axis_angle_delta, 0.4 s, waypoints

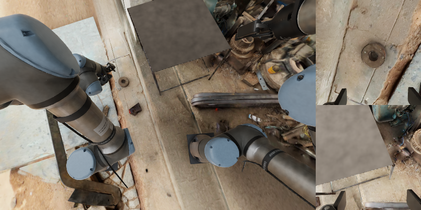R 378 -335 717, 47 2 -88, -1 -100 -3, 88. L 519 273 243, 27 -17 -95, -54 78 -30, 88. Camera 81 -1 1054, 24 -5 -97, -7 -100 4

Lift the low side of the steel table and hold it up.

left position: -6.4 -6.5 -10.3; rotation: 0.22 -0.10 -0.97 36.0
